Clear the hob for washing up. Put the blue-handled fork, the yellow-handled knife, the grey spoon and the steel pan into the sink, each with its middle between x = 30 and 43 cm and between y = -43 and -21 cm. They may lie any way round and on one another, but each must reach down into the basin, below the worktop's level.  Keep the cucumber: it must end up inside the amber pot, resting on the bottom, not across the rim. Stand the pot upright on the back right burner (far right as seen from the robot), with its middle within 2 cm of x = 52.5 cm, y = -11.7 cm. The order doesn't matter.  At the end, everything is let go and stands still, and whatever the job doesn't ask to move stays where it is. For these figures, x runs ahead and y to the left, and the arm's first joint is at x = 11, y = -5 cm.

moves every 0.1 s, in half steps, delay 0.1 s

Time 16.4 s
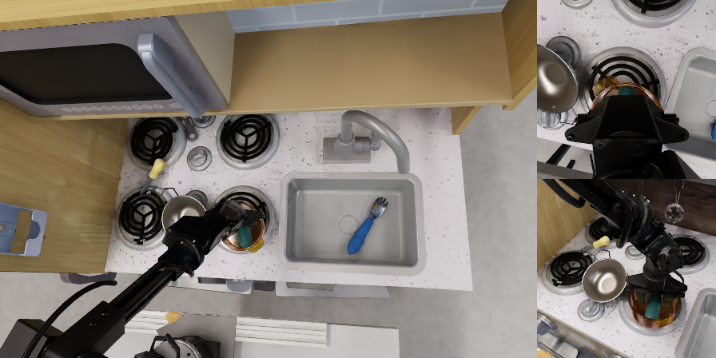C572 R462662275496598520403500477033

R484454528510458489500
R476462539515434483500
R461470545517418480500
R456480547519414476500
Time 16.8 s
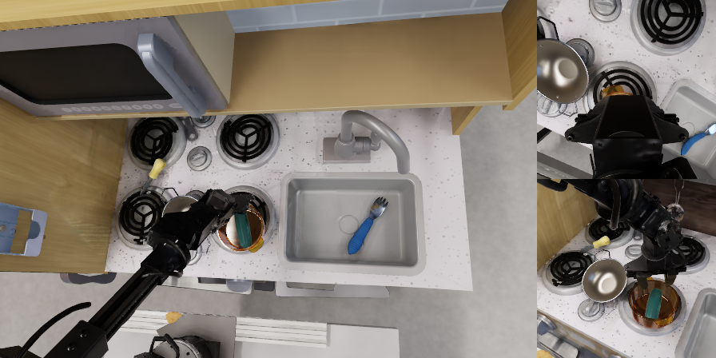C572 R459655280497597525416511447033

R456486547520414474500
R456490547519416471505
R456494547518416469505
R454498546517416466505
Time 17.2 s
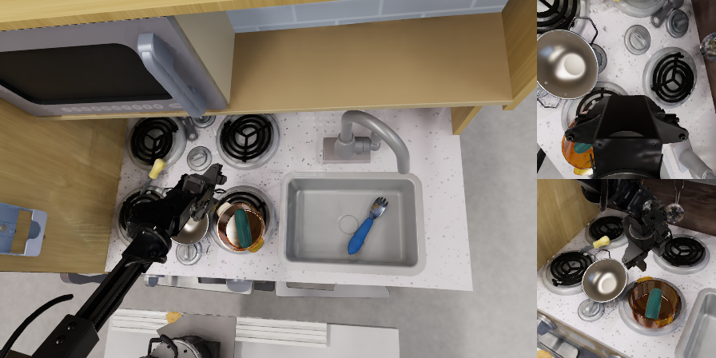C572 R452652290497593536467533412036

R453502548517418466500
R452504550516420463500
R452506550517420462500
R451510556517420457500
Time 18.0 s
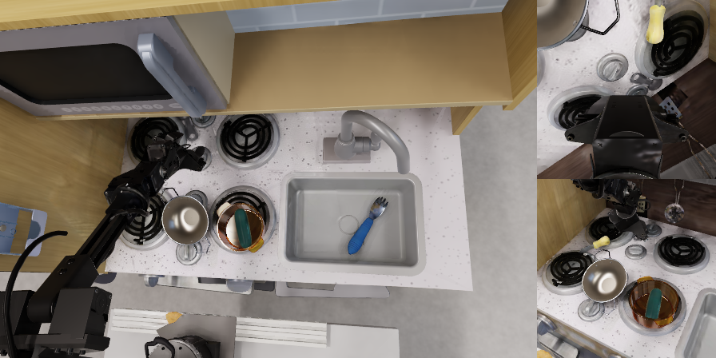C572 R437655313498583556583533455039

R451534578514436455505
R460536570511448465500
R467534562507460472500
R475526545505476480500
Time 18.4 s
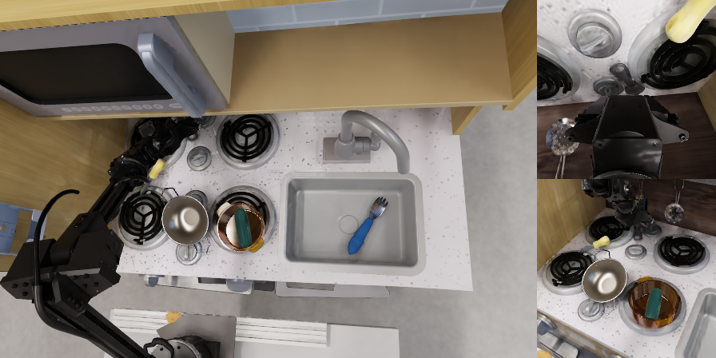C572 R430660329497578562600507496043

R480520530503482486500
R487510513500490496500
R489502504
R494500499
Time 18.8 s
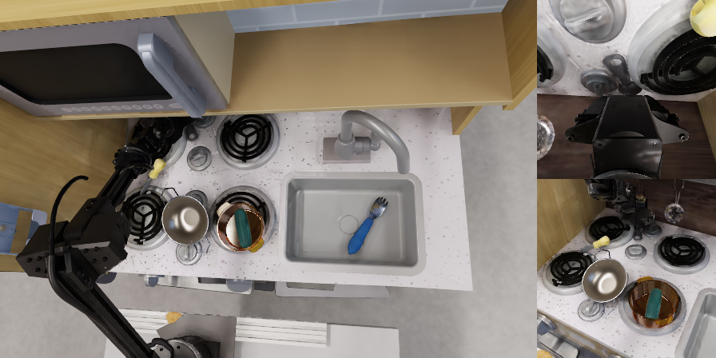C572 R428664334497577564600499506043

R496500500
R494500499
R494500499
R496500500
R496500500
R496498500
hold
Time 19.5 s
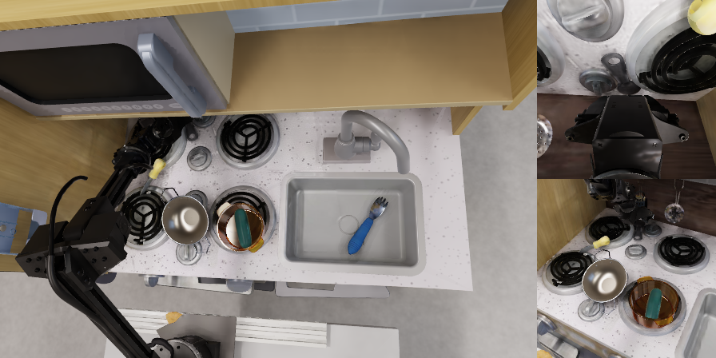C572 R427663334496577564600499507043

hold
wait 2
R501508512
R502514523500502500500
R504522527497506501500
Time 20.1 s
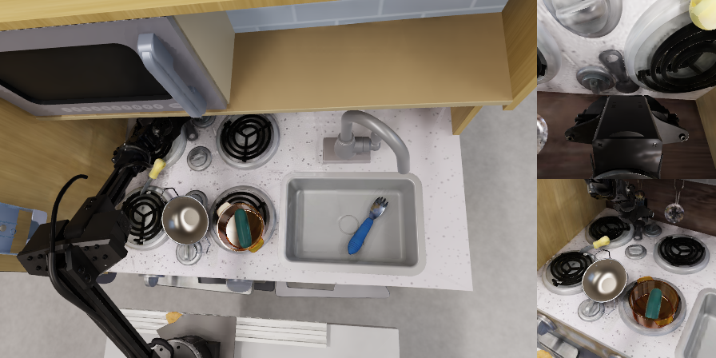C572 R426664336496576565600499508043

R509528527496506500500
R507526522
R508524515
R508520493
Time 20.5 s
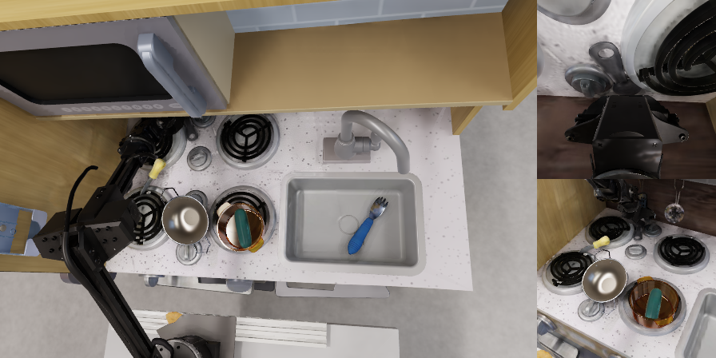C572 R426668341497576564600499506043

R509520473496502500500
R508512479496502500460
R508510488496504500460
R508508493496504500467
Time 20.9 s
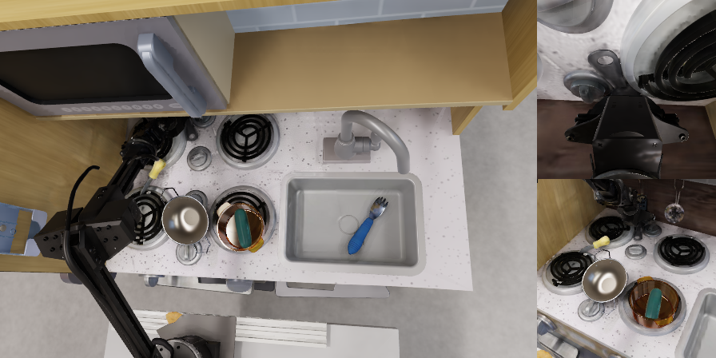C572 R426669341496576565600499507034

R508508493496502500467
R509508491496502500467
R504486484497502501490
R496462478502500501490
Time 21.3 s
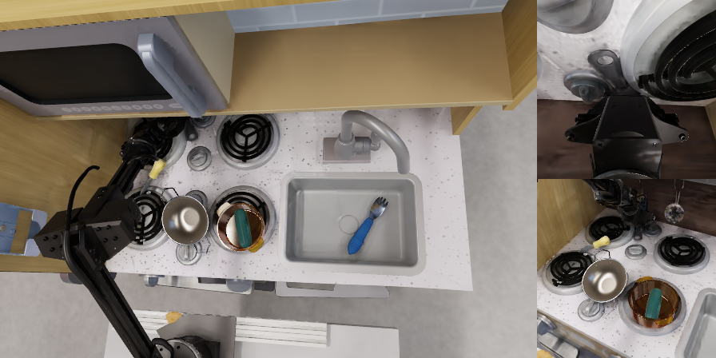C572 R426669340496576565600499507034

R495460470
R491466473
R490476488
R494484499
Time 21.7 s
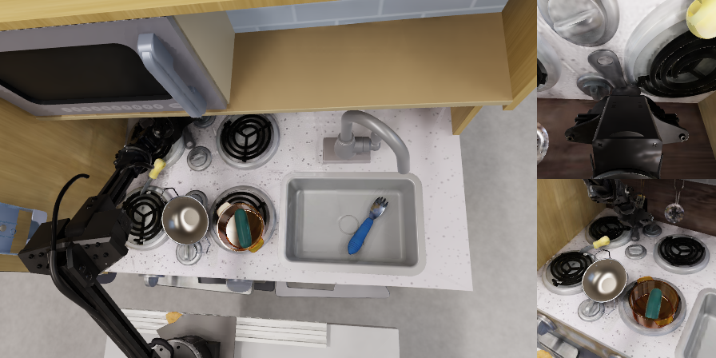C572 R427665334497577564600500505034

R496490503
R496490503
R496490503
R496492503
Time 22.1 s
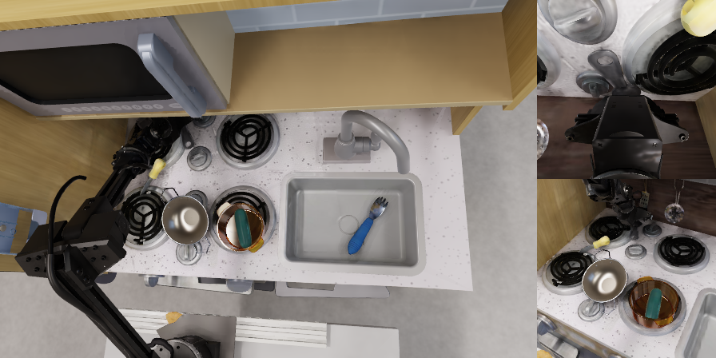C572 R426664334497577564600500505034

R499494502
R498494504
hold
hold
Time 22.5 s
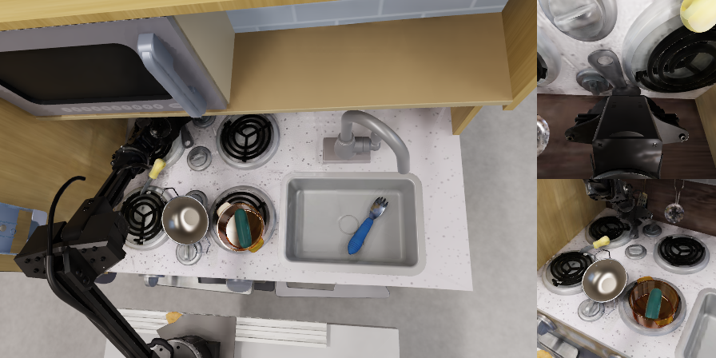C572 R426663334497576565600500505034

hold
hold
R507490481499502502490
R513482462496506503490
R524464431493514505490
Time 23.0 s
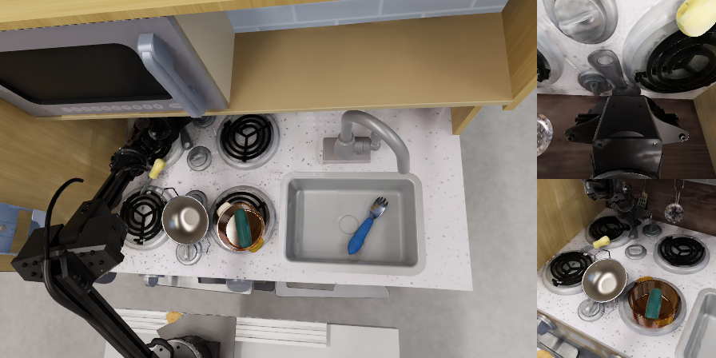C572 R427662332497577564600500505034

R533450409489520508490
R552446398486530511490
R561448397484540514490
R585460404477556515490
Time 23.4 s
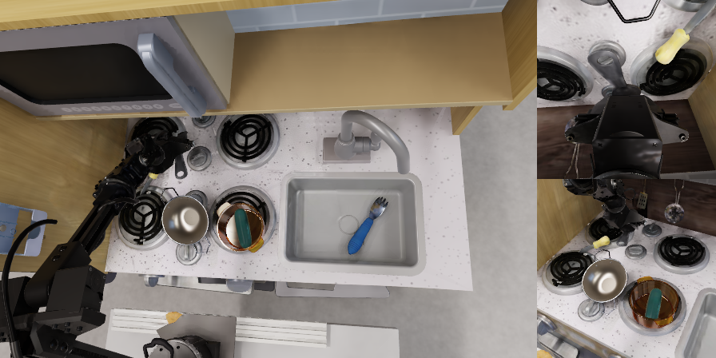C572 R432654313501583556599506490034

R602468413474570516490
R609480432477576511490
R609494443477580506490
R609504457477580502490
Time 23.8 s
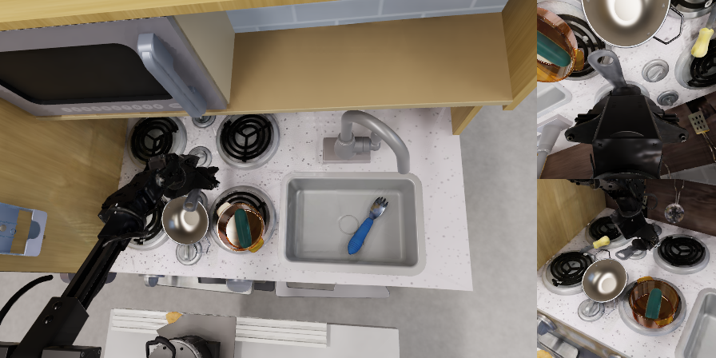C572 R451649296514593534581509442034

R611508467479580496490
R612514474485580490490
R611520471482578486490
R609520470484578483490
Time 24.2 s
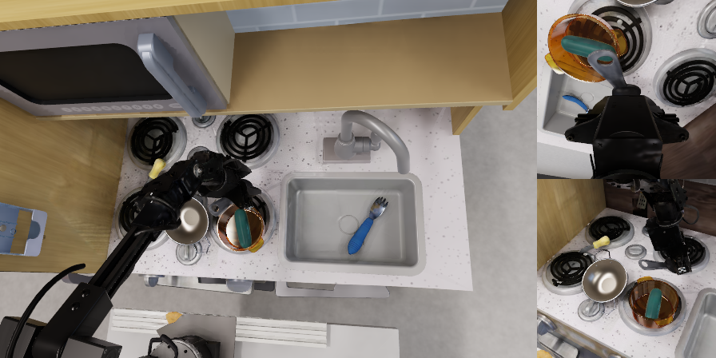C572 R472650288530595509537497407034

R609520470489578477490
R608524467492576471490
R607530467493574470490
R603554465495570466490
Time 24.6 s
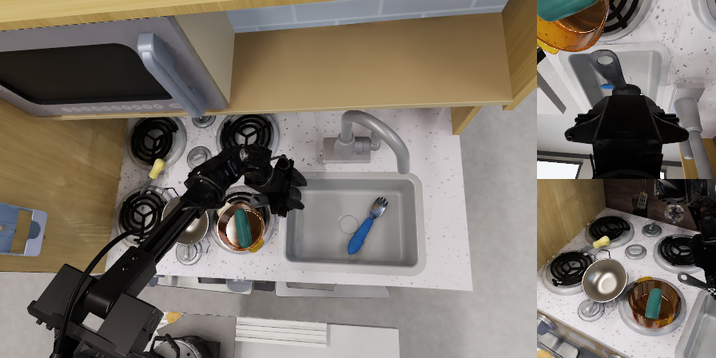C572 R493653283544588482480490402034

R599580463497564462490
R571606466495544475490
R545620473496528487490
R525606481497516492490
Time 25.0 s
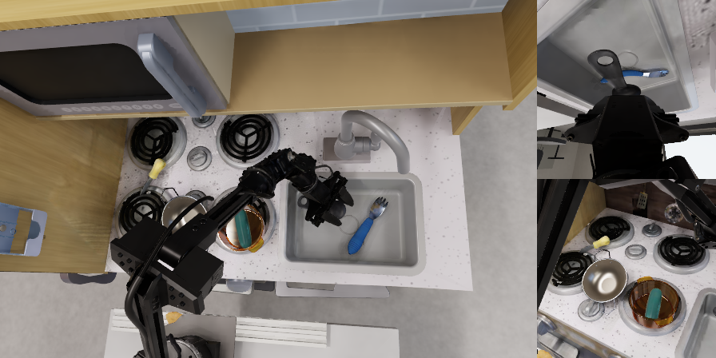C572 R509668277552576462443498418034

R513592487497508496490
R509564491
R509546491
R509524496503502499514
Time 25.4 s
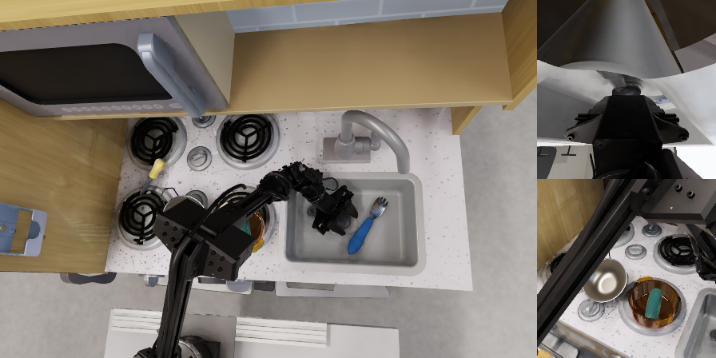C572 R511683275552574457438498421034

R507512495503502499514
R506506496503502499511
R506506496
R506506496
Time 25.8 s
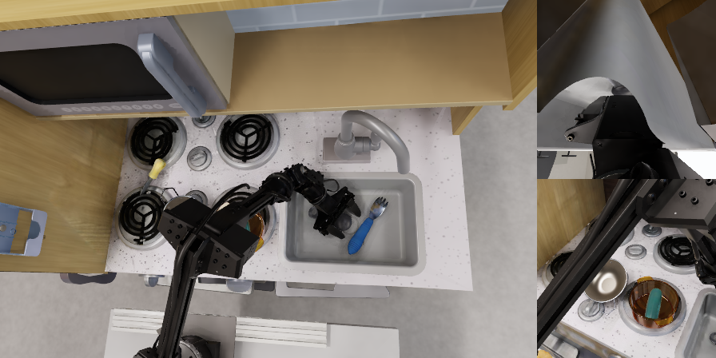C572 R511685275553574457438499421046

R506506496
R504504496
hold
hold
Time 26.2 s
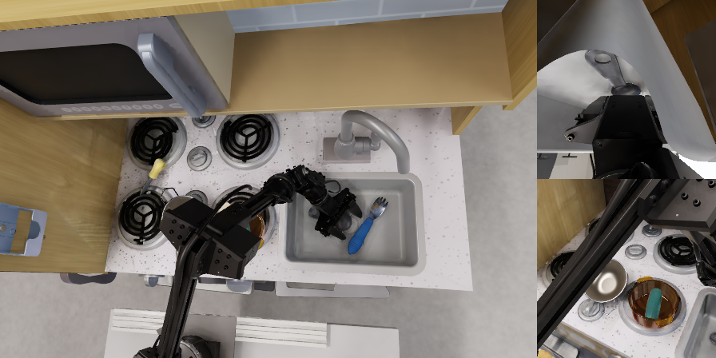C572 R512685275552574458438499422046

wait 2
R487482498504500504500
R477464497512502508500
R455428495522502514500
R437404495531502518500
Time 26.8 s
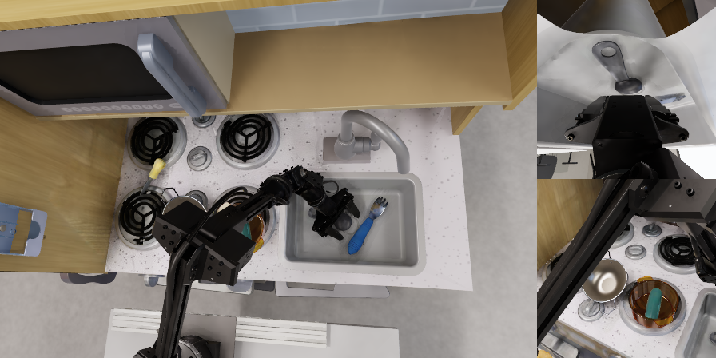C572 R509682274549578462437502423046

R422390494538502522500
R414388492541502525500
R403396489546504528492
R395404490552504531492
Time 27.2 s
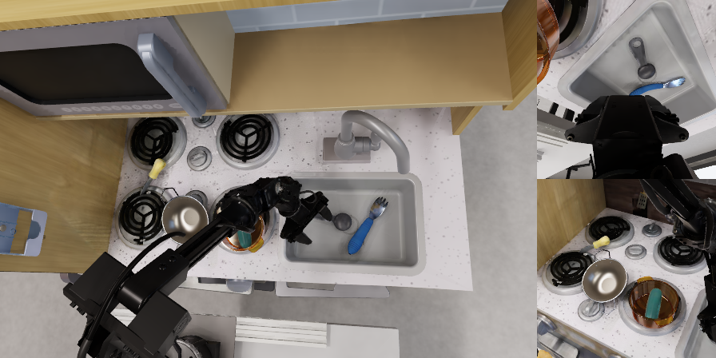C572 R494662271532593483431510428045

R388422486553504533489
R386438485553504536493
R394468484547504535492
R404490485545504532495
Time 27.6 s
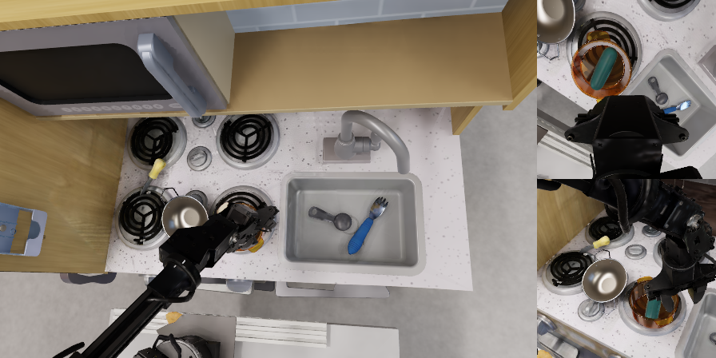C572 R472649269506598519423516439032

R420510484534502526500
R435520487527502523500
R453520492519498516500
R467518490511498510500
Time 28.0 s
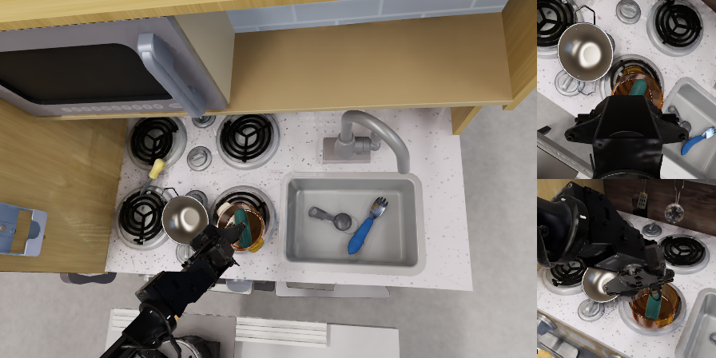C572 R457651267489590542418516445029

R478512495508498506500
R480510495504496506500
R487506495
R490504497
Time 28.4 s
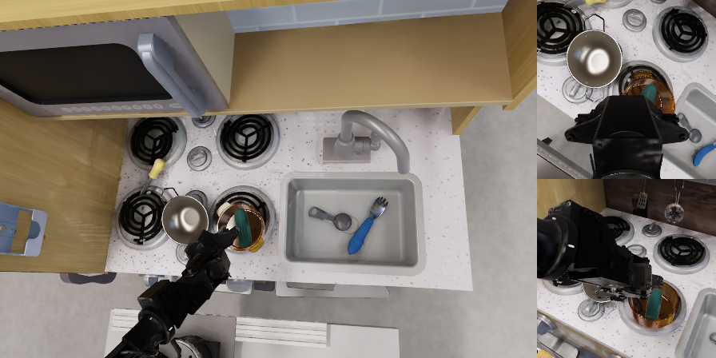C572 R454652267485587547417515447029

R494502499
R494502499
R492502498
R492502498
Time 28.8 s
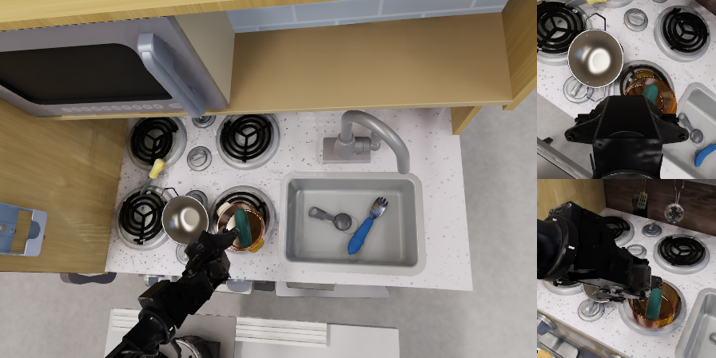C572 R454653267485587547417515446029

R494502499
hold
hold
hold
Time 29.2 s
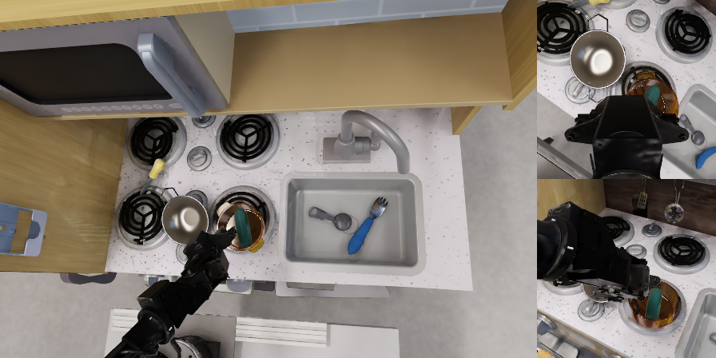C572 R453653267484587547417514446029

hold
R502510501
R502518501
R503522499498502499500
R503522499
R503520499497502501500
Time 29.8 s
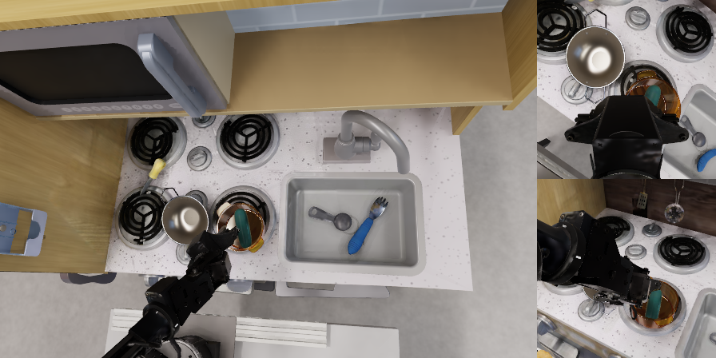C572 R453656267485586548417516446029

R503518499
R503516499
R501516498
R503514499
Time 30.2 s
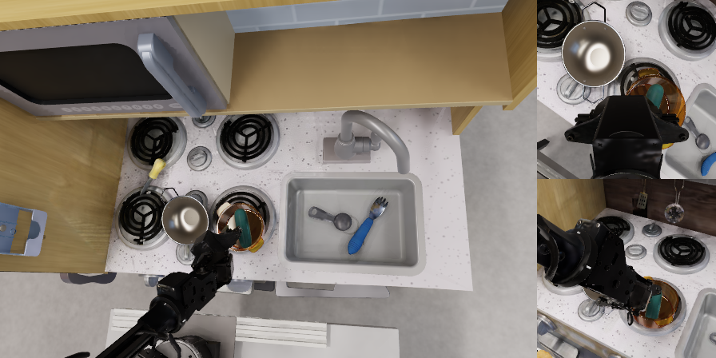C572 R453659268485587548418515445029

R503512499
R503508499499504502471
R504502497500504500472
R502500496500502500486
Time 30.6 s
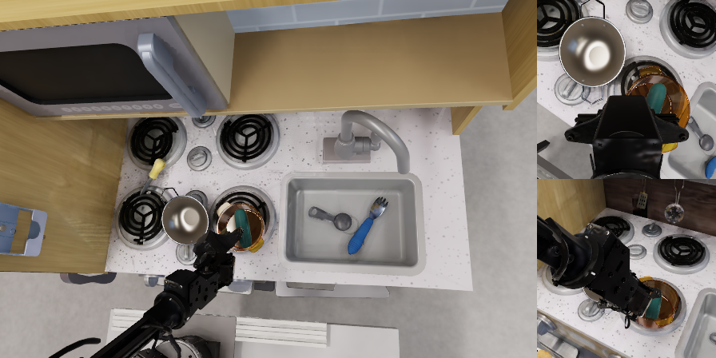C572 R453661268484587548417515446010

R503502499500500500495
R503502499498500499495
R501500498500502500495
R501488503
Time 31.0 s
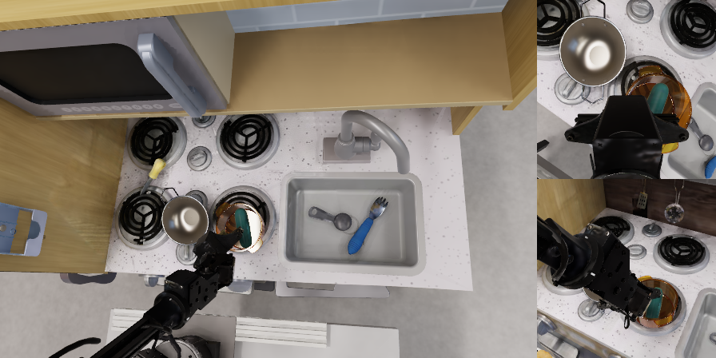C572 R453661268484587548417515446006

R501476507502500501495
R502472510504496500495
R502474510505498498495
R500482509
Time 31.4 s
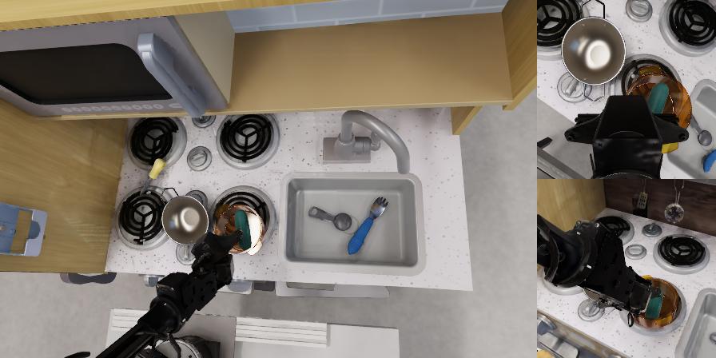C572 R454659267486587546417514447006

R499490506
R500494504
R501494507
R499494506
R500494504
R500494504
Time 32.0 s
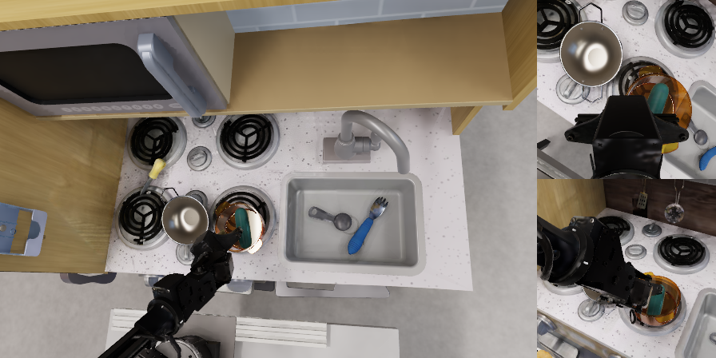C572 R454658268486587548416516447006

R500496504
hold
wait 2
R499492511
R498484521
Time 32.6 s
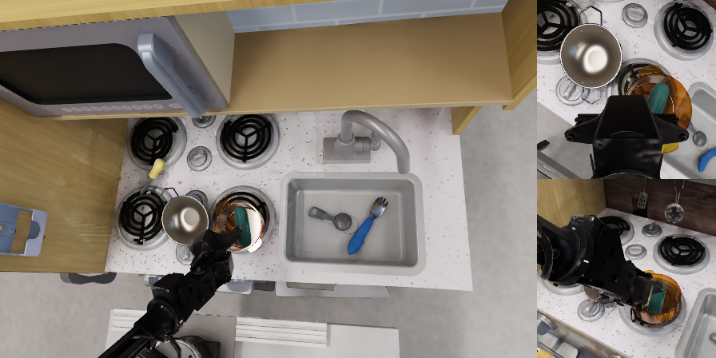C572 R454657268486587548416515448006

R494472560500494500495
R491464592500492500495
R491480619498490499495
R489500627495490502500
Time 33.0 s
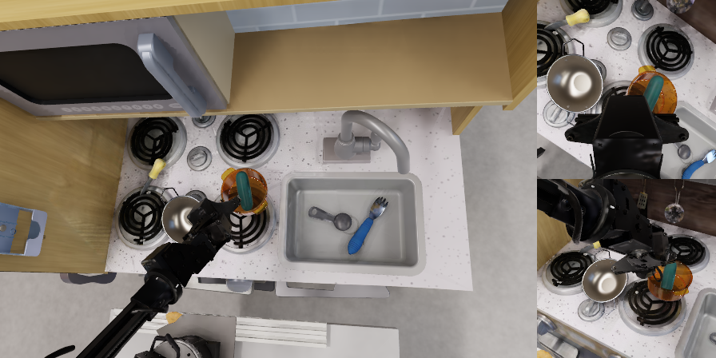C572 R455650283486586549417517447000

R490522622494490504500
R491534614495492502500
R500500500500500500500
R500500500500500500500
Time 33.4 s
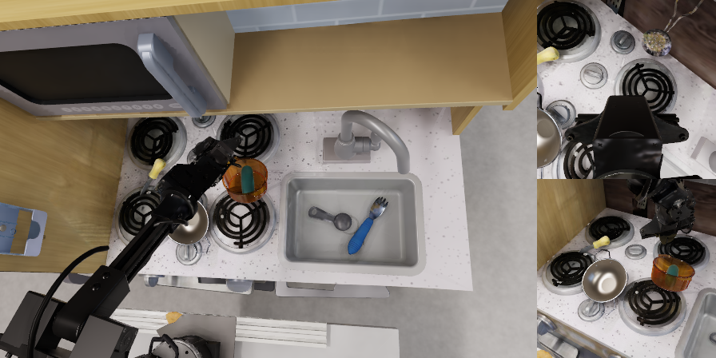C572 R454651304483587547419515443000

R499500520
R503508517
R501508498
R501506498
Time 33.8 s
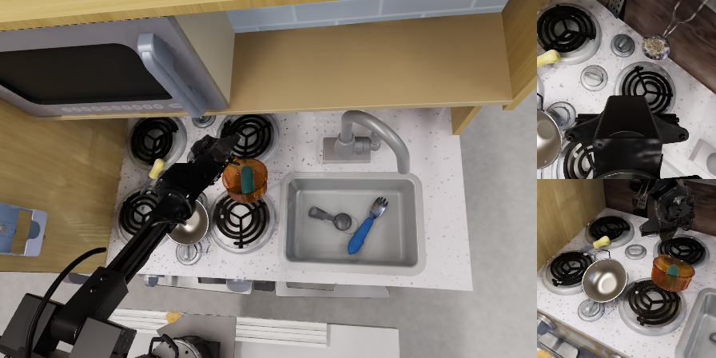C572 R454650306483586549419516443000

R501508498
R498498481497500501527
R497486467497500501527
R496476460496502500518
R497472458491502500500
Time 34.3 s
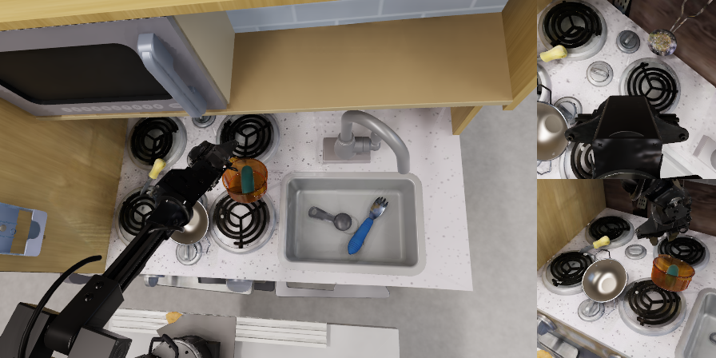C572 R454650303482587547420515442024

R500490469477506502500
R505504480465510502500
R505520482465508502500
R501536476465506502500
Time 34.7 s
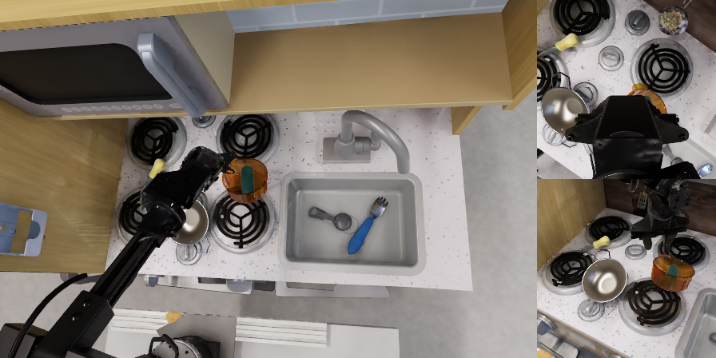C572 R454648295483594530416502446026

R499534475474506503500
R497526483484504501500
R498512490491502500500
R498506495
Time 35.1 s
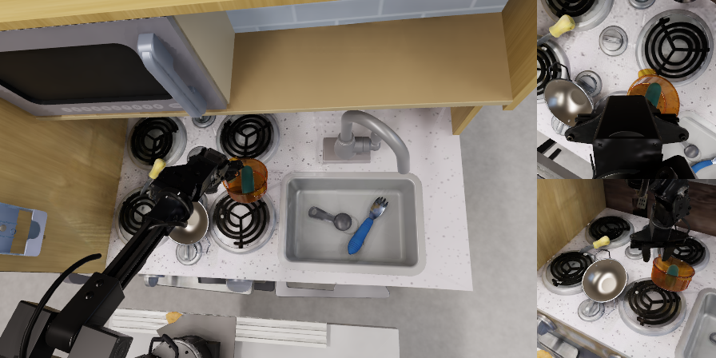C572 R454653292484597516414494450026

hold
hold
R498520499500498500500
R497538501502496501500
R496540500
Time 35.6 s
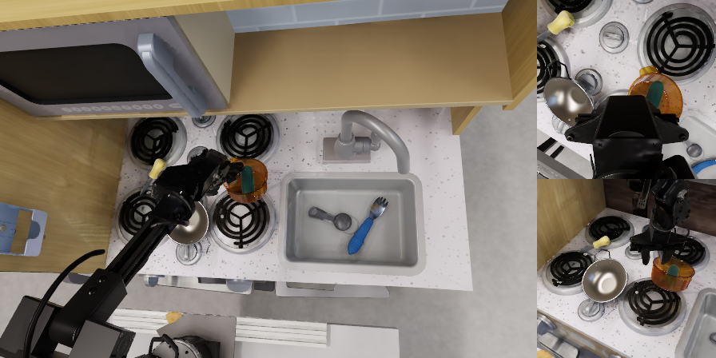C572 R454655291483598514414493450026

R496536500502500501500
R496522500502500501474
R496508500502498501474
R497502501502498501488
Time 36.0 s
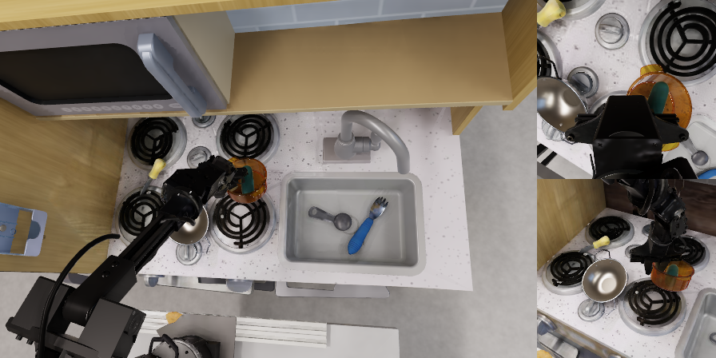C572 R454661291483598514414492450009

hold
hold
hold
R500480504
